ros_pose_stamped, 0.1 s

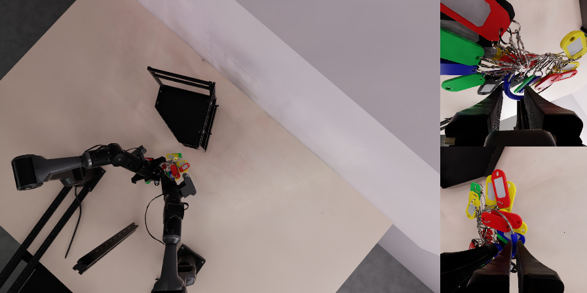R 224 -18 117, 17 41 -90, -39 -81 -44, 4. L 214 30 112, 8 -61 -79, 93 -25 29, 27. Camera 409 -116 1264, 5 4 -100, 66 -75 0
right_pose: {position: {x: 0.2239, y: -0.0184, z: 0.1168}, orientation: {x: -0.950, y: 0.215, z: -0.039, w: 0.223}}
right_gripper: {position: 0.0043}
left_pose: {position: {x: 0.2143, y: 0.0296, z: 0.1120}, orientation: {x: 0.775, y: 0.541, z: -0.148, w: 0.289}}
left_gripper: {position: 0.0266}

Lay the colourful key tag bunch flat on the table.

right_pose: {position: {x: 0.2299, y: -0.0150, z: 0.1264}, orientation: {x: -0.946, y: 0.214, z: -0.050, w: 0.237}}
right_gripper: {position: 0.0000}
left_pose: {position: {x: 0.2107, y: 0.0320, z: 0.1069}, orientation: {x: 0.781, y: 0.536, z: -0.151, w: 0.283}}
left_gripper: {position: 0.0000}
